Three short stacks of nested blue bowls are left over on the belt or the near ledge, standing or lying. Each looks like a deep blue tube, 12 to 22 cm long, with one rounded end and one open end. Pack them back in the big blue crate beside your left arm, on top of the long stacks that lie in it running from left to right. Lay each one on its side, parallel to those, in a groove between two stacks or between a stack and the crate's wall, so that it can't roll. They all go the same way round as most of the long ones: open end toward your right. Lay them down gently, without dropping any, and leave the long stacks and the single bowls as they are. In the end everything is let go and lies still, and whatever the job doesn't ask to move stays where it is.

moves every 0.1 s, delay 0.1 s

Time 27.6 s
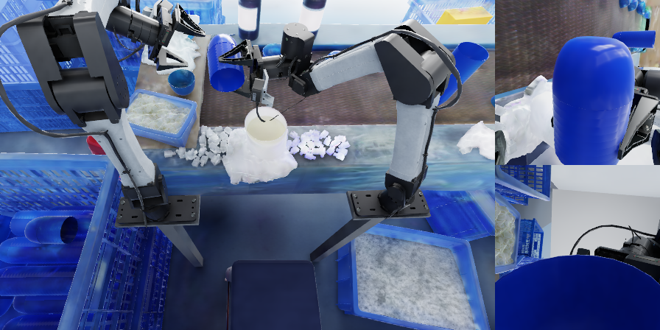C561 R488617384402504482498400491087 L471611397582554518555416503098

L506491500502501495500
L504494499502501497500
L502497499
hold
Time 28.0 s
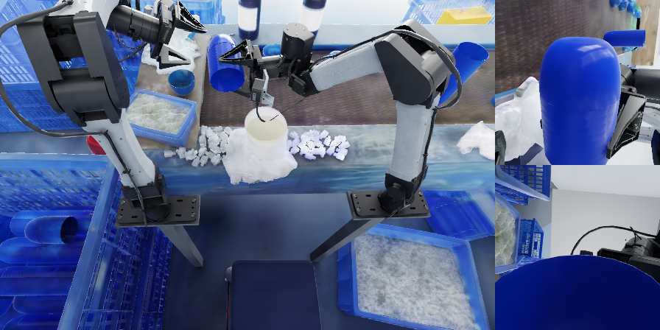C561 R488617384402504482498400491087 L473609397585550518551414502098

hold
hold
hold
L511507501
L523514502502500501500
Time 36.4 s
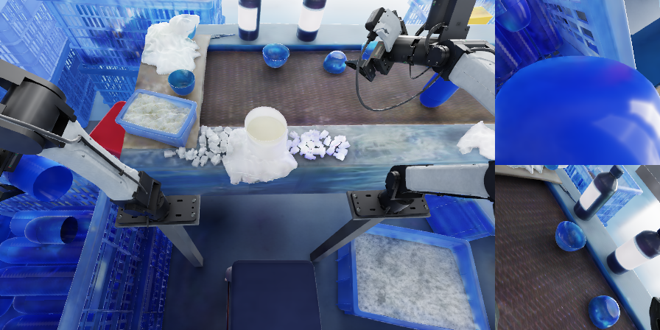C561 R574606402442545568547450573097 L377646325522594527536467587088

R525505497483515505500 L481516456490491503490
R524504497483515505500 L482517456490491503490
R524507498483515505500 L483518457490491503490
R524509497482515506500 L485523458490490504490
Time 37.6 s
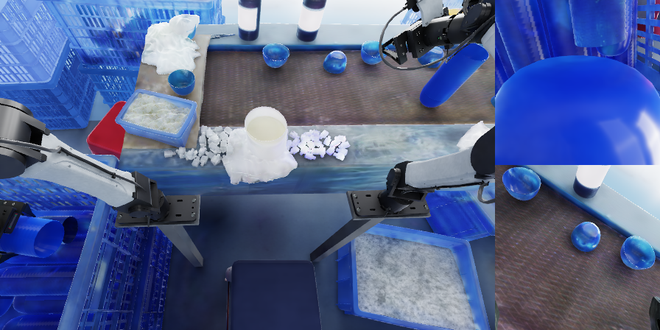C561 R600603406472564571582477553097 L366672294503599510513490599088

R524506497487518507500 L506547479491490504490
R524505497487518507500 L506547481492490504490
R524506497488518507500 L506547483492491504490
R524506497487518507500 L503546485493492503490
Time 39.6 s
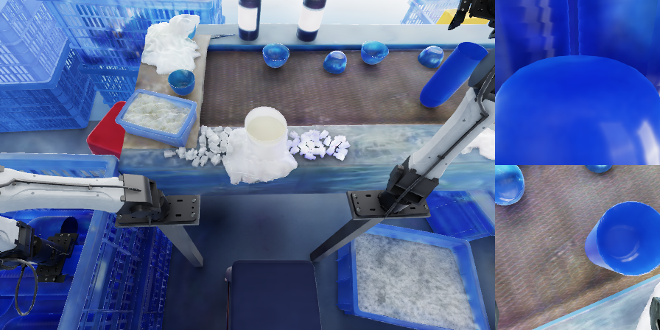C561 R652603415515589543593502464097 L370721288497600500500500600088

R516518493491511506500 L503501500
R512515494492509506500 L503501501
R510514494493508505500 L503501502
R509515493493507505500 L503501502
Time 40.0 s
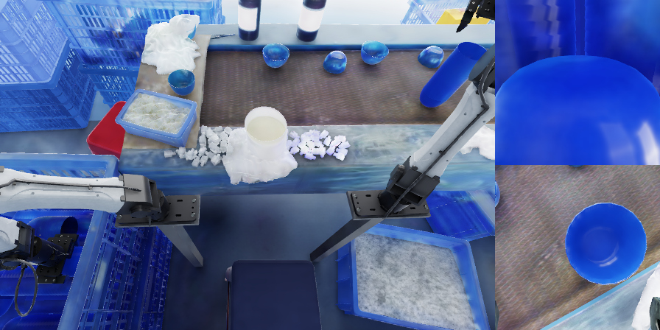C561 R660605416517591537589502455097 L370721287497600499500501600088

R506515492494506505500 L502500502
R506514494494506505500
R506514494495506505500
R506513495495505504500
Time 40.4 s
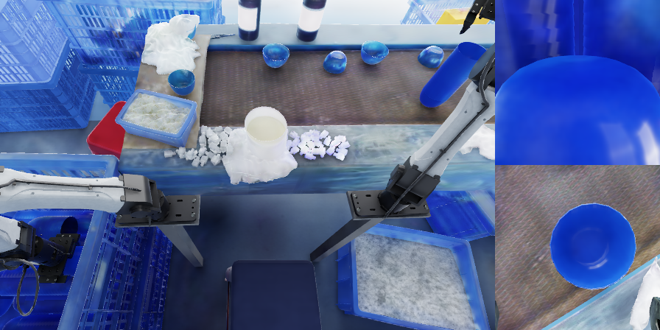C561 R663607416518592535587502450097 L371721287498600500499500600088

R506514494494505505500
R504513494495504504500
R501512494495504504500
R498512493495503504500
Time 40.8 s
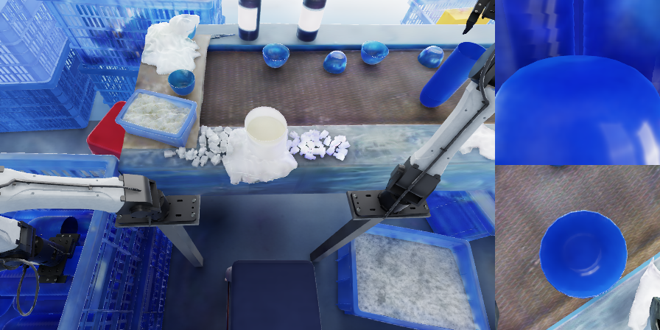C561 R666607416519592534585502448097 L371721287498600500499500600088

R497512493495502505500
R496512493495502505500
R496512494495502505500
R497510495496502504500
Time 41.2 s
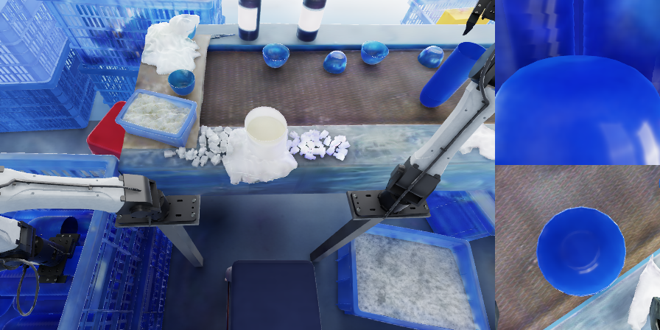C561 R666608415518593532585502447097 L371721287498600500499500600088

R498507497498501503500
R499502498
hold
hold
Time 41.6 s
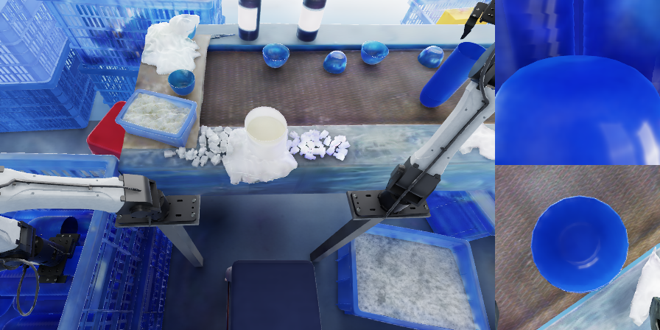C561 R666610414516594529584502445097 L371721287498600500499500600088

hold
hold
R504513505503500498500 L499500500500500500514
R510526509506501496500 L500500499500500500512
R511524510507501495500 L500500499500500500510
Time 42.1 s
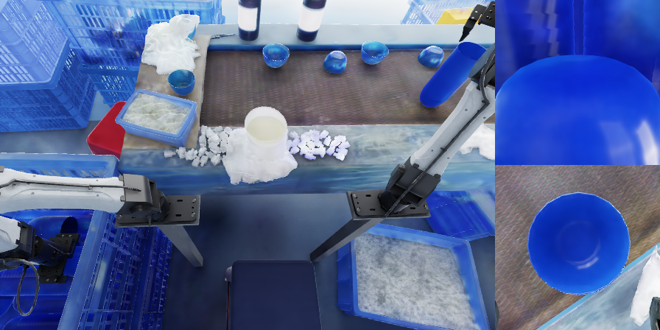C561 R665615414515595527584502445097 L371721287498600500499500600093

R516514518511501493500
R519507525513500492500
R517512526511500493500
R515514523509500494500 L499485500
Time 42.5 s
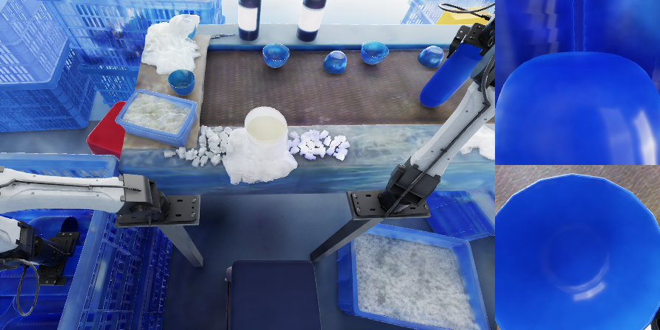C561 R668627416516595527583502445097 L371721287498600500499500600097

R513515521507500495500 L499471500
R510511516505500496500 L499457500
R507507512504500497500 L499450500
R505504509503500498500 L502450502
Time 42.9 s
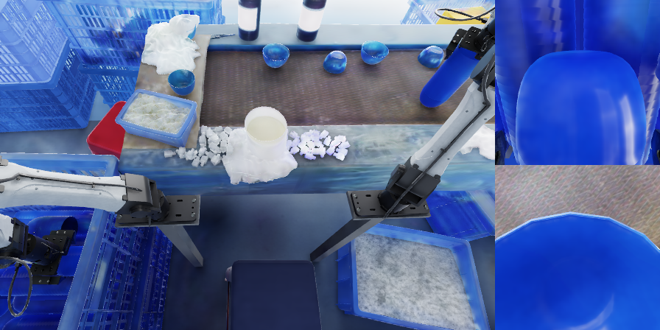C561 R670631419519593532583502445097 L370715287497600499499501600097

R503503507 L507464504501500497500
R503502506 L509466507502500495500
R503503505 L508465508502500494500
R502503504 L503458508502500495500
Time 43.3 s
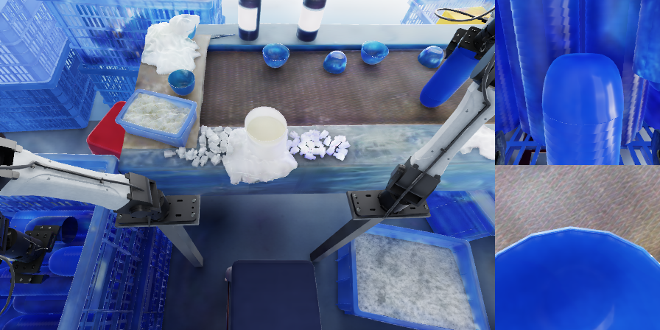C561 R671631421520592534583502444097 L368700287495600499499501600097

R501503502 L498461506
R500503501 L495459507
L497459508
L497454510502500497500
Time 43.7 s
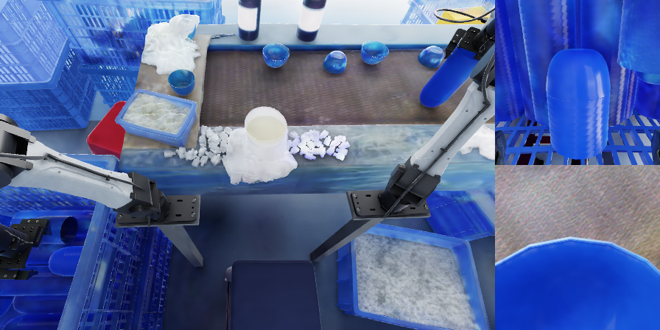C561 R672632422520592534583502444097 L366689288496600499500501600097

L497460508
R500500500500500500475 L499460511502500498500
R499500500499499500475 L503460516503500497500
R500500499499500500486 L504455520503501496500
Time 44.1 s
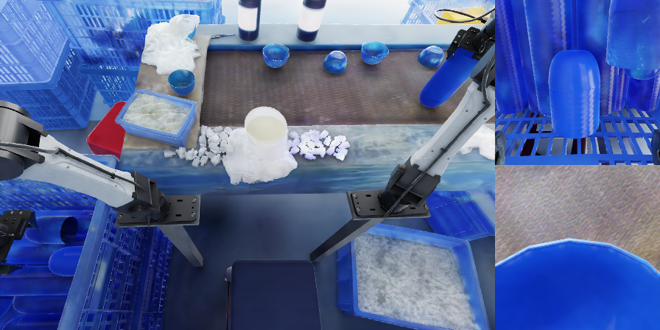C561 R672632422520592534583502444087 L364677289497600499500501600097

R500500499499500500487 L502460517503500498500
R500500499500500500487 L505461521504500498500
R499500500500499501487 L511464526505500497500
L513461532505501496500
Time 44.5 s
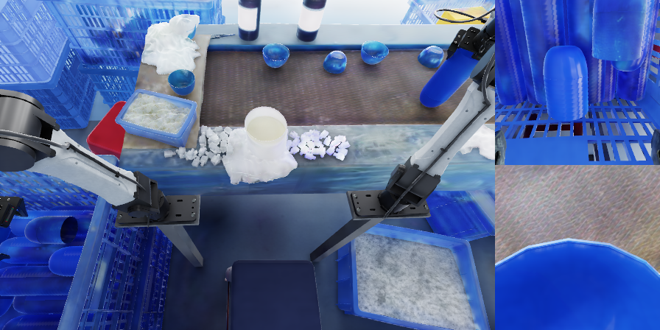C561 R672632422520592534583502444086 L363667293497600500501500600097

L510465528505501497500
L512468529505501498500
L516471532506500497500
L520471537506501496500
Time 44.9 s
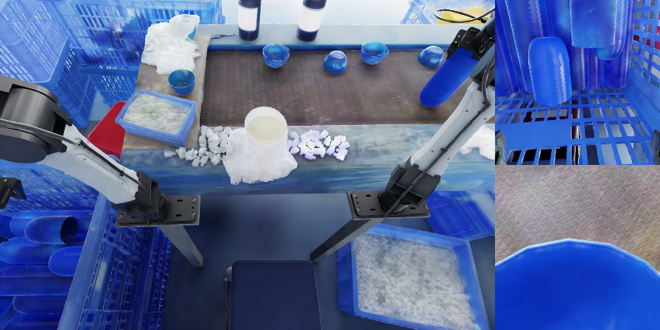C561 R672632422520592534583502444086 L367657302500600503504497600097

R496491499 L522472542507501497500
R493482499501498501490 L523474542507501497500
R490473498 L524476542507500497500
R482461495504496501490 L526480541507500496500
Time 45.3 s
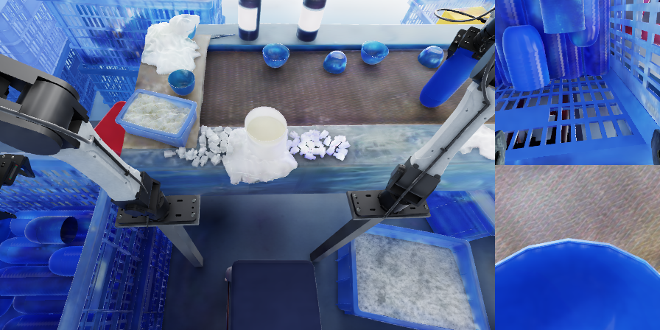C561 R672632421519592533583503445086 L372650314502600507508493599097

R477450495508494500490 L527483539506500495500
R474439498513492498490 L527485538506499495500
R476435500515493496490 L524489530505499495500
R469432498519491496490 L525489530506499495500
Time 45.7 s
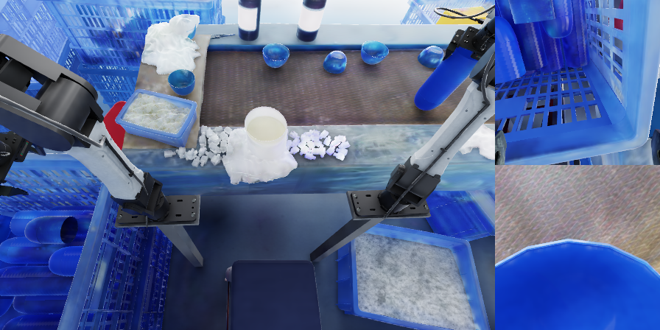C561 R666630419512595530585506447086 L378644326504599511511489599097

R464435496522490495490 L527488533506499494500
R459440494523488496490 L530486538506500494500
R456446496525486496490 L532484540506500494500
R457449501527485496490 L533483538506500494500
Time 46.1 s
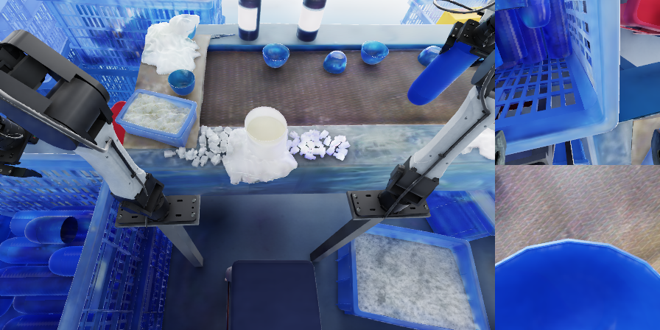C561 R654622414506592538589512455086 L384641336507599515513485598097

R458453503529485496490 L533481536506499495500
R458454504530485496490 L534480534507499495500
R458453505531485496490 L534479533507499495500
R458452506532485497490 L535478532507499495500
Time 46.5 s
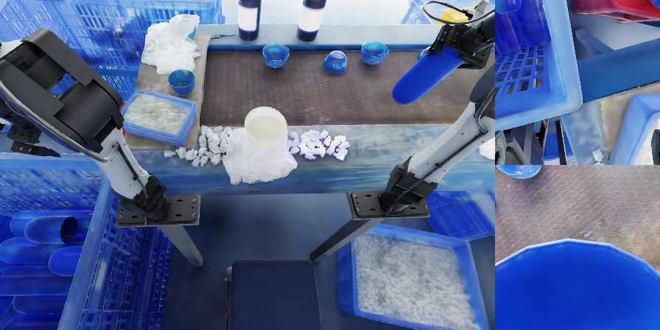C561 R640620409498587549593520468086 L393637347510598519516480597097

R457451507532485497490 L536478531506499494500
R457451507533484498490 L537476529506499495500
R456452507533484498490 L537475528507499495500
R455451506533484498490 L538474525507499495500
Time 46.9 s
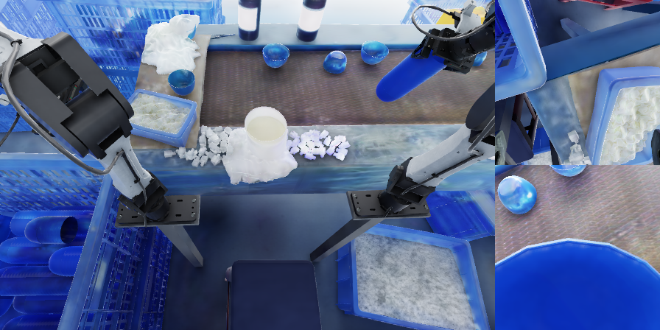C561 R627618405489580559595526482086 L404632357514596522518475595097

R454451505533484499490 L539474524507499495500
R454450505534484499490 L540474522506500495500
R454450505535484500490 L541475520506500495500
R454449504535484501490 L542475518506499494500
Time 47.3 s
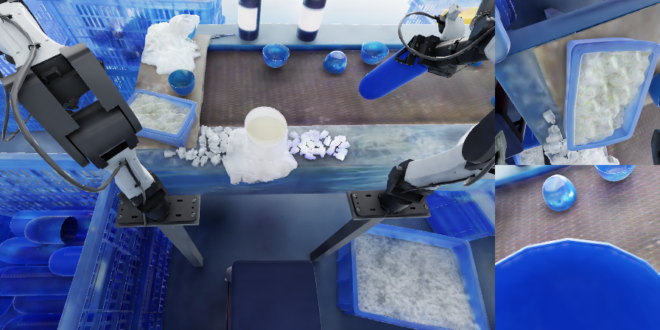C561 R613616401479571567596529499086 L416626364518595526520470593097

R453448504535484502490 L542475516506499494500
R453446504535485503490 L542474516506499494500
R452445503535485503490 L542474515506499495500
R452444502535485504490 L541474515506499495500
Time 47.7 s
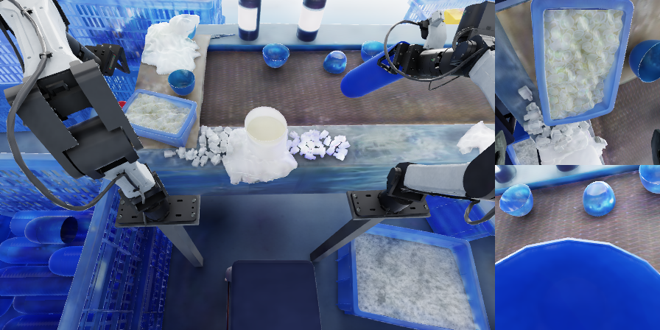C561 R599616398468562572594530516086 L429620369522593530522465591097

R453444501536485505490 L541474515506499495500
R453443500536485505490 L540474515506498495500
R454441499537486506490 L540475516506498495500
R453439499537486507490 L539475517506498495500
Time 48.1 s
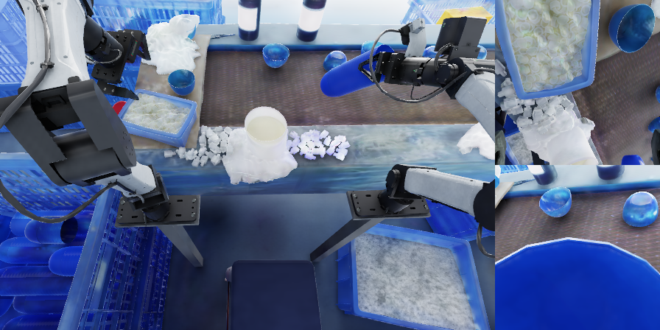C561 R585616394455552573589530534086 L443614373526591533524461589097

R454437500538487507490 L537474518507498496500
R456436501539488508490 L536474519507498496500
R457434502539490509490 L535475519507498497500
R457432503539490511490 L535475520506498497500
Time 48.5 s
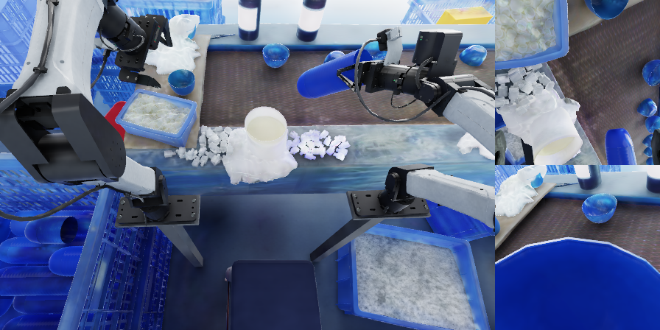C561 R569616390441543569581528552086 L456607377531588536526456586097

R471430506536495511490 L522483517505497498500
R471429507536495513490 L522484519504496498500
R468431508536495514490 L526484519505497498500
R460433506537492514490 L535479522506499497500
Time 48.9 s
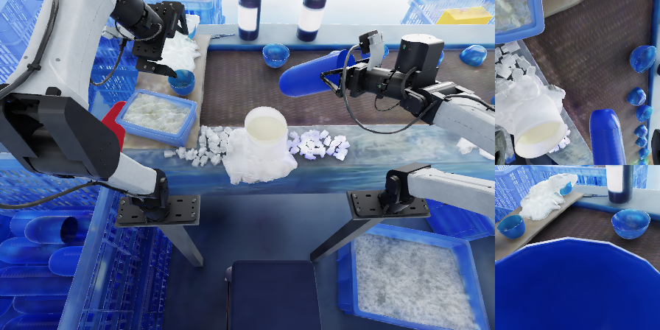C561 R558615389433534566574522564086 L466603380533586539525453584097

R469433504534494514490 L525483518505499497500
R470428504535494516490 L523483519505498497500
R483424506534498517490 L514488514504497499500
R490424507532500516490 L510490512504498499500
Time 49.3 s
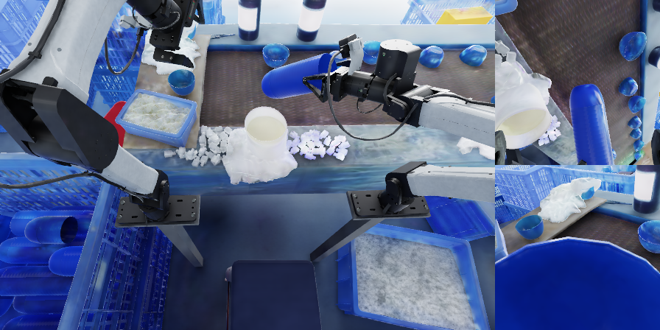C561 R547617388426529560566519572086 L475598384536584540525450583097

R497427504529501515490 L504494509503498499500
R485428503531498516490 L514489513504499499500
R470430503533494517490 L527482518506501498500
R472432502531494516490 L525483517506501498500
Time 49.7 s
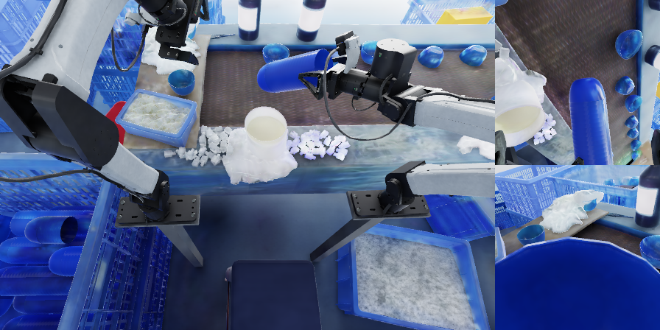C561 R543615390424524561565515575086 L478597385536583541525449582097

R470429501532493518490 L527483518506500498500
R483421502532496519490 L516489514504498499500
R489416503532498520490 L510490512504498499500
R495415501530499519490 L504495509503498499500
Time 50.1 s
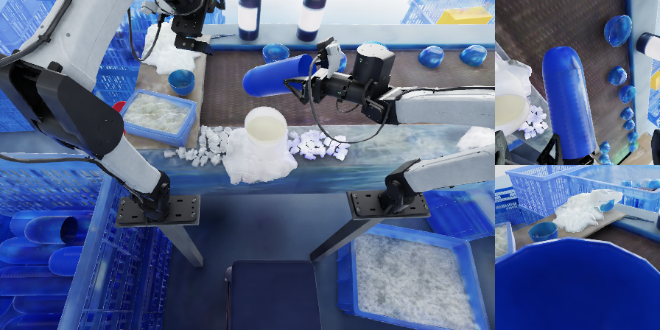C561 R535619390420523555559512580086 L486593388538582543526446580098

R498415500528500519490 L501495508503498499500
R498418499527500519490 L502495507503499499500
R498420499526500518490 L502495507503499499500
R499422500525500518490 L502496506
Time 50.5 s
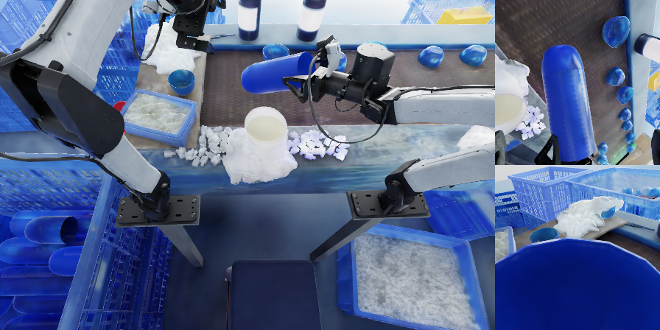C561 R534617390419520556558510581086 L486593388538581544525445580098

R500427501523500517490 L501497505
R485437503524497516490 L503497504
R470453504523493514490 L505497503
R460469504521491511490 L506498502
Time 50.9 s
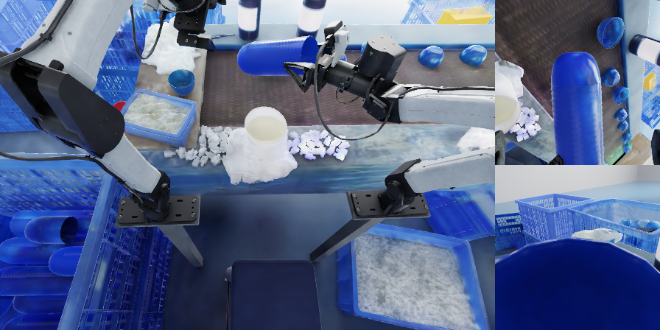C561 R533606390418507557557505582086 L486592390538580546524443579098

R469483503515492508490 L504499501
R475485501514493507490 L502500500
R479480500515494508490
R477476501516494509490 L500501498
